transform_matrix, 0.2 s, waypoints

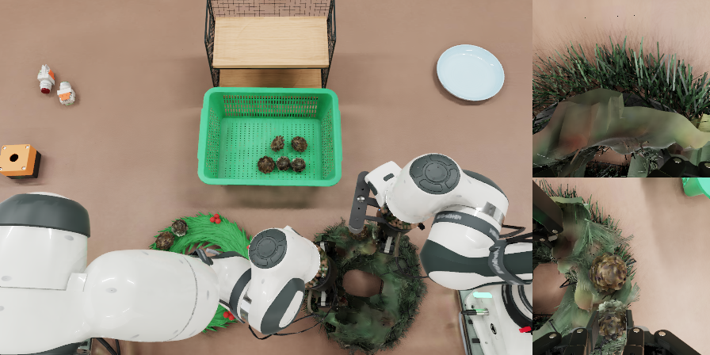R 145 -241 101, 1 -1 -100, 97 -26 1, 31. L 48 -145 37, -2 -45 -90, 100 -4 0, 89. Camera -83 5 1051, 36 1 -93, -1 -100 -2
right matrix: 0.257 0.966 0.007 0.145 0.966 -0.257 -0.011 -0.241 -0.009 0.010 -1.000 0.101; gripper: 0.031
left matrix: 0.038 0.999 -0.016 0.048 0.894 -0.041 -0.445 -0.145 -0.446 0.002 -0.895 0.037; gripper: 0.089

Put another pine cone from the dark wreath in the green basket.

right matrix: 0.260 0.966 0.010 0.146 0.966 -0.260 -0.006 -0.243 -0.003 0.011 -1.000 0.113; gripper: 0.000
left matrix: 0.038 0.999 -0.017 0.049 0.909 -0.042 -0.414 -0.135 -0.414 0.000 -0.910 0.021
